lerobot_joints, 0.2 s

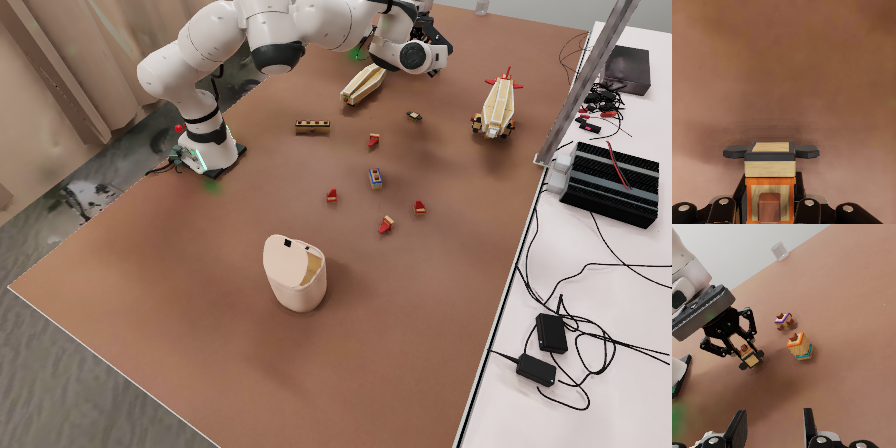R joints -4 56 59 -100 33 158 -69, 481 91 177, -16 86 -48, 87 -11 -48, 44. L joints -89 5 65 -163 -29 163 78, 335 407 37, -1 -7 -100, -96 -28 3, 32. Camera 861 -1146 848, -33 52 -78, 87 50 -3
{"right_j1.pos": -4.5, "right_j2.pos": 56.2, "right_j3.pos": 58.5, "right_j4.pos": -99.7, "right_j5.pos": 33.0, "right_j6.pos": 157.9, "right_j7.pos": -68.8, "right_grip.pos": 49, "left_j1.pos": -89.1, "left_j2.pos": 5.1, "left_j3.pos": 64.6, "left_j4.pos": -162.8, "left_j5.pos": -29.0, "left_j6.pos": 163.2, "left_j7.pos": 78.1, "left_grip.pos": 36}

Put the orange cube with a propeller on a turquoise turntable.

{"right_j1.pos": -5.7, "right_j2.pos": 55.5, "right_j3.pos": 59.0, "right_j4.pos": -100.7, "right_j5.pos": 33.2, "right_j6.pos": 157.6, "right_j7.pos": -68.9, "right_grip.pos": 50, "left_j1.pos": -89.0, "left_j2.pos": 5.7, "left_j3.pos": 64.5, "left_j4.pos": -162.9, "left_j5.pos": -29.1, "left_j6.pos": 163.3, "left_j7.pos": 77.8, "left_grip.pos": 0}
